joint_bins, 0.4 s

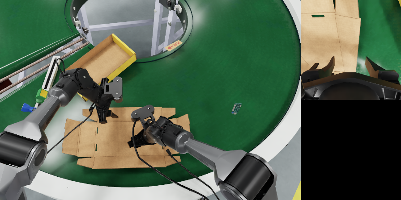R joints 42 106 -65 -8 36 24, 299 -40 29, 28 13 -95, -42 91 0, 82. L joints -19 118 -90 -29 61 85, 395 79 73, 4 -45 -89, 100 1 4, 63. Camera -2 2 850, 48 -6 -88, -2 -100 5

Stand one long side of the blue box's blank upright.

128 128 135 119 108 131 255 125 134 132 121 117 133 196
